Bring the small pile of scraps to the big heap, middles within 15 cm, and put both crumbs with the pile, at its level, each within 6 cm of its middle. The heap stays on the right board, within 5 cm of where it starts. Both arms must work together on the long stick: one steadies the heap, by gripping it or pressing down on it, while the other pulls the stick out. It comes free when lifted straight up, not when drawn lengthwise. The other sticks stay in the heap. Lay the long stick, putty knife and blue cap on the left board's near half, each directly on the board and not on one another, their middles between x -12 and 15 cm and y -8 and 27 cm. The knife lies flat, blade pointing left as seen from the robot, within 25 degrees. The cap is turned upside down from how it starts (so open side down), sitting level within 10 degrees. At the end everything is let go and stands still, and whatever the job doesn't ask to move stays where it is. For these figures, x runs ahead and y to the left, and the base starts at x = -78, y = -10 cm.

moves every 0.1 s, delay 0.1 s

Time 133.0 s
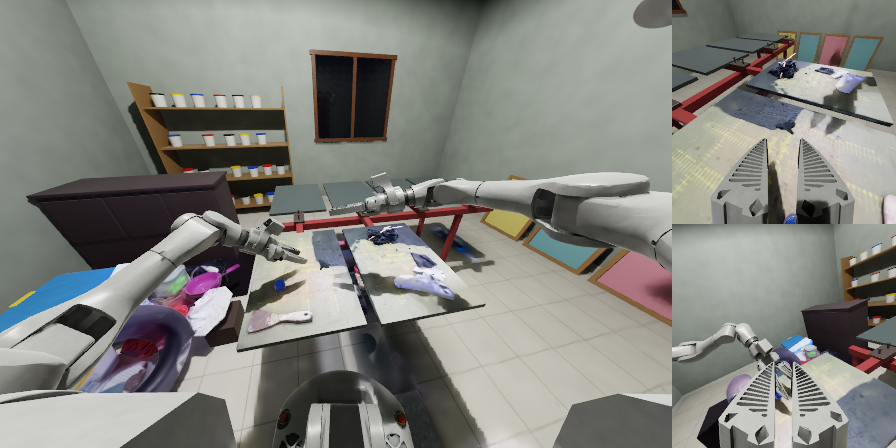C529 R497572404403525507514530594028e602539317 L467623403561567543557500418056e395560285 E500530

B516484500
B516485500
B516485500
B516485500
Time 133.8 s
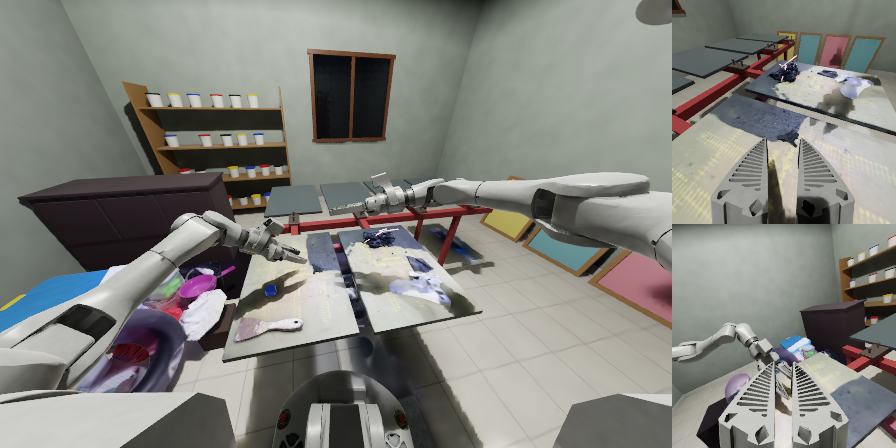C530 R496576401403525507515530594028e601542313 L466627400561567542556500417056e393564283 E500530

B516484499
B516485500
B516485500
B516485500
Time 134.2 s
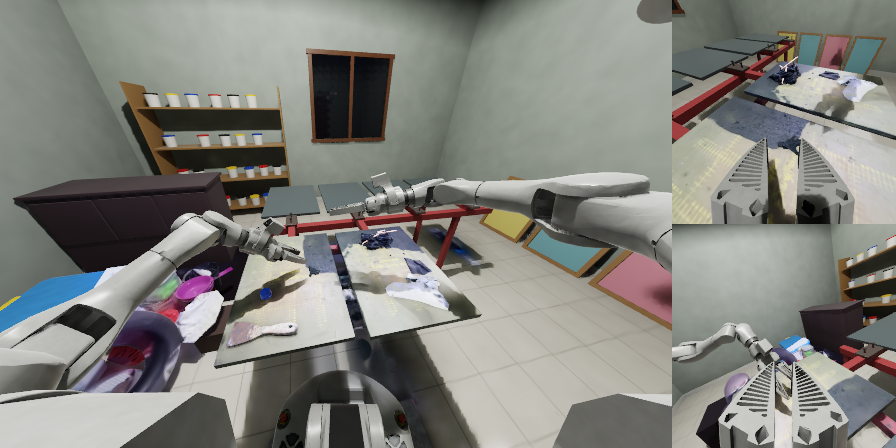C530 R497577402403525508515530594028e601543314 L467628401561567542556500417056e394565284 E500530

B516485500
B516485500
B516484500
B516484500
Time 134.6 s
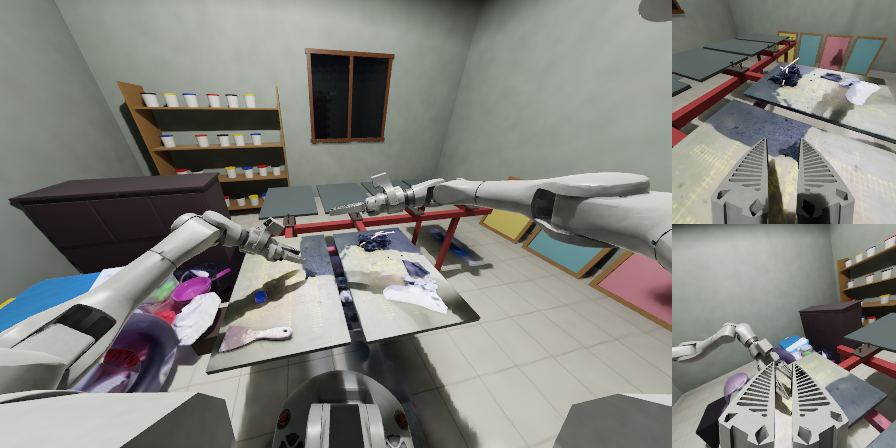C531 R496574399403525508515530594028e600541310 L466625398562567542556500417056e393563281 E500530

B516484500
B516484499
B516485500
B516485500
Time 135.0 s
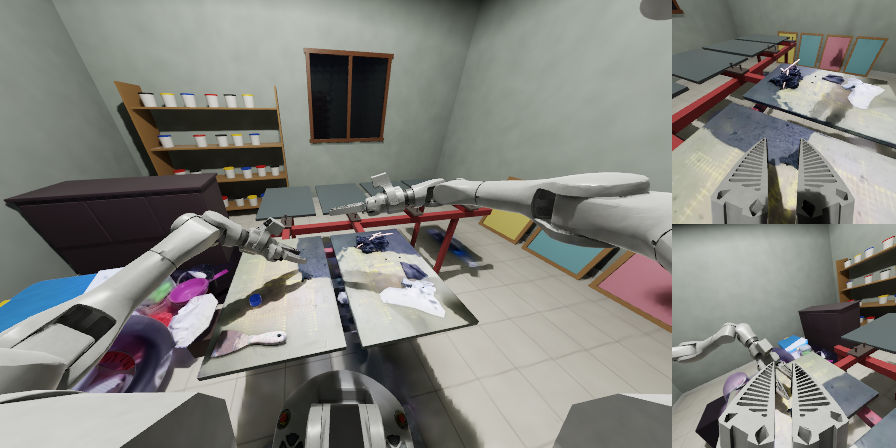C530 R497576404403525508515530594028e601542316 L467626404561567542556500417056e394564287 E500530

B516485500
B516485500
B516485500
B515485500
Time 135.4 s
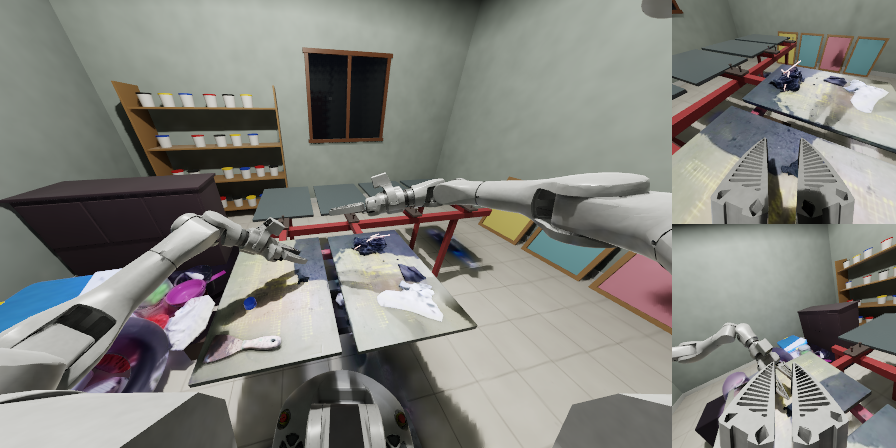C530 R498576403403525507514530594028e603542316 L468627402561567542557500418056e395564284 E500530

B515484500
B515484500
B516484500
B516484500
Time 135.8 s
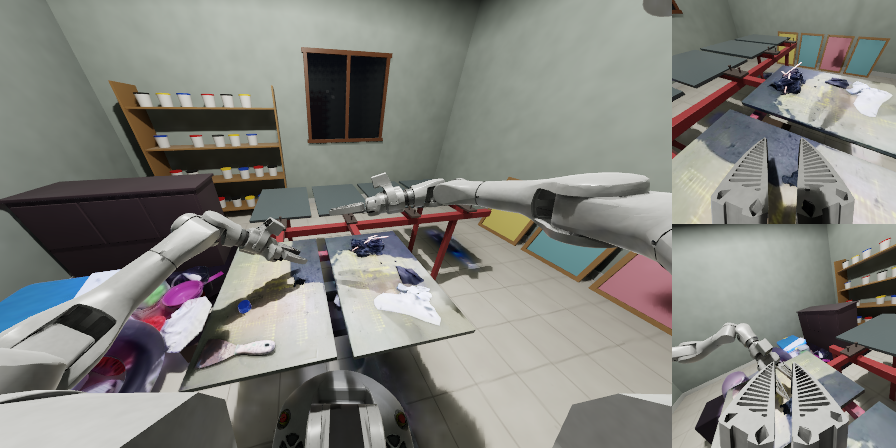C530 R494575402403525508515530594028e598541314 L464626402562567542556500417056e390563285 E500530

B516485500
B516485499
B516485500
B516485500
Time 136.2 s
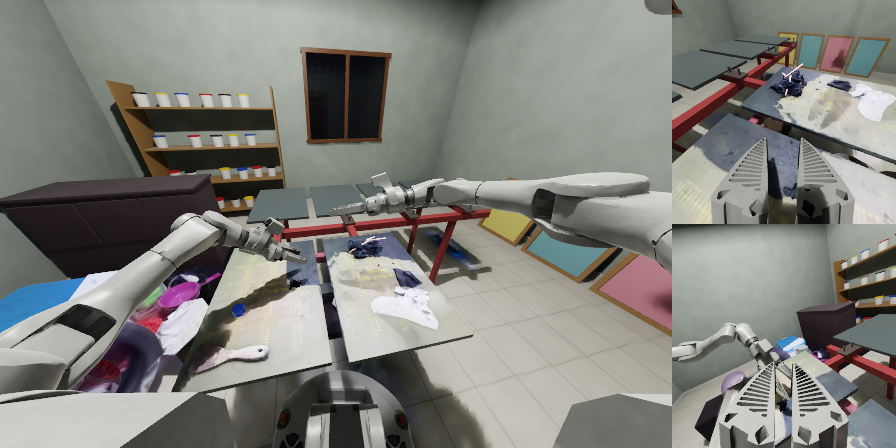C530 R497574402403525507514530594028e602541315 L467625401561567542557500418056e394562283 E500530

B516484500
B516484500
B516484500
B516485500
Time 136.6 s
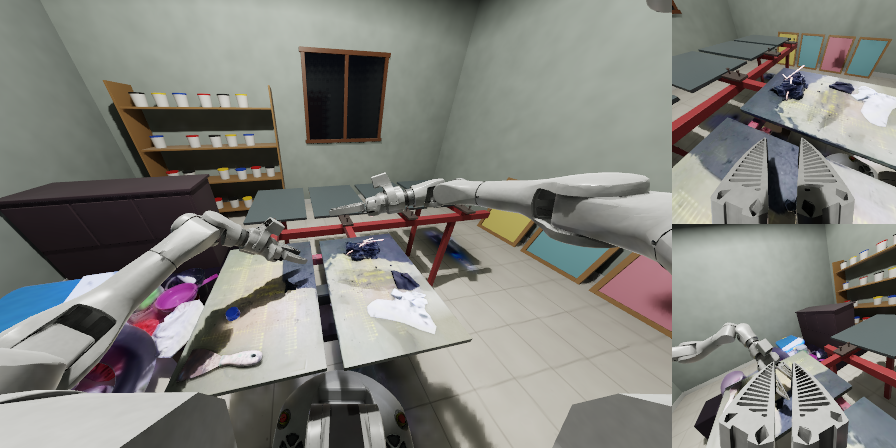C530 R499572403403525507514530594028e604539316 L469623402561567542557500418056e397560284 E500530

B516485499
B516485500
B516485500
B516484499
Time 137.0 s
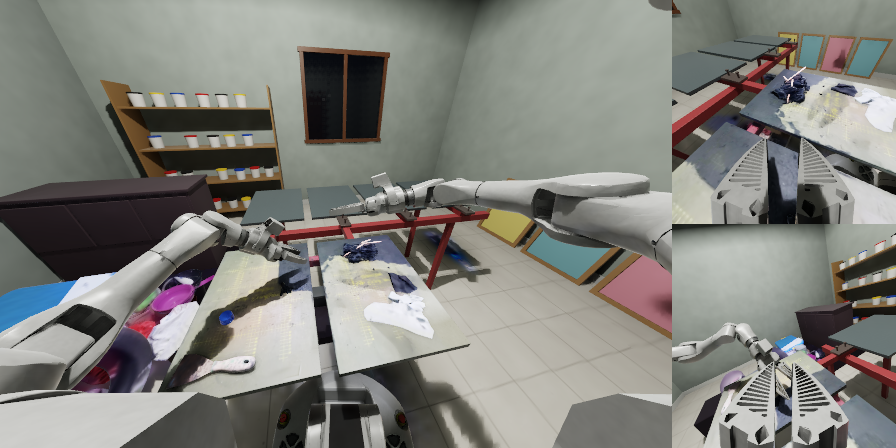C530 R500578404403525508515530594028e604545316 L470629403561567542556500417056e396566286 E500530

B516484500
B516484500
B516484500
B516485500
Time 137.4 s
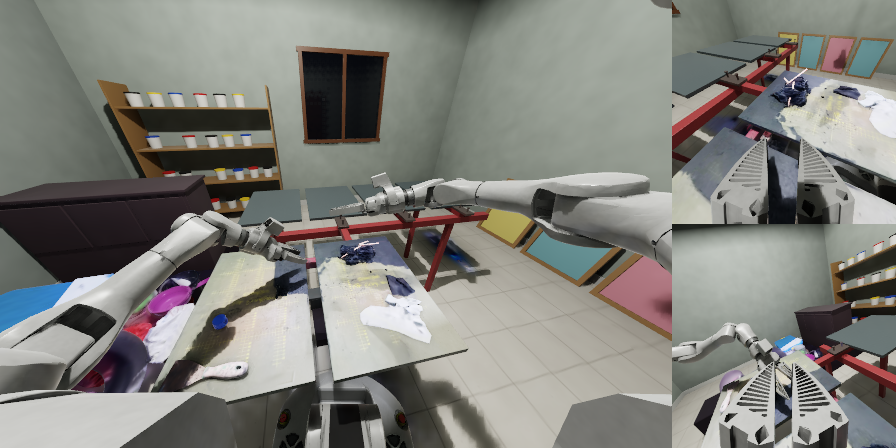C530 R496576403403525507514530594028e601542316 L466627402561567543557500418056e394564284 E500530

B516485500
B516485500
B516485500
B516484500
